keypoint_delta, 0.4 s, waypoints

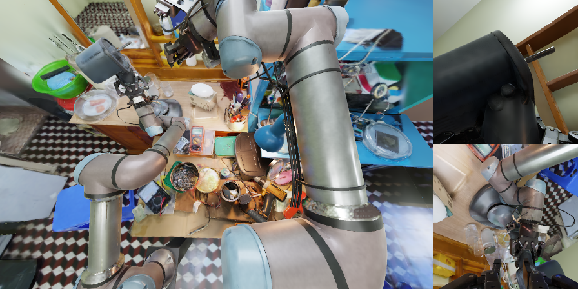R -149 274 438, -67 68 29, -62 -29 -73, 30. L -443 394 554, -35 -61 71, 83 16 54, 62. Camera 790, -1 91 41, 100 2 0

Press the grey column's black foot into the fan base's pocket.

R500500500503501504497498497 L502500496508510511488507503
